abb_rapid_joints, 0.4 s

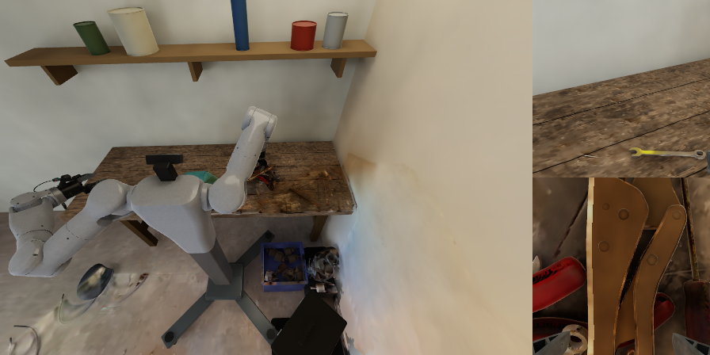R joints -144 66 95 -83 50 -21 43, 440 -285 68, -3 8 -100, 89 46 1, 47. L joints 156 -46 -160 -91 -59 4 -72, 248 505 215, 84 -47 -26, -48 -88 3, 83. Camera -399 -332 942, 65 0 -76, -1 -100 -2
T_ROB_R: MoveAbsJ [-143.5,66.1,94.6,-83.2,49.6,-20.9,42.7], vmax, fine, tool0;
T_ROB_R: g_MoveTo 47.0;
T_ROB_L: MoveAbsJ [155.8,-46.4,-160.2,-90.7,-59.2,3.8,-72.2], vmax, fine, tool0;
T_ROB_L: g_MoveTo 82.6;

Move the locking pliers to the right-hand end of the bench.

T_ROB_R: MoveAbsJ [-146.3,66.6,95.0,-82.7,49.0,-20.2,40.9], vmax, fine, tool0;
T_ROB_R: g_MoveTo 48.1;
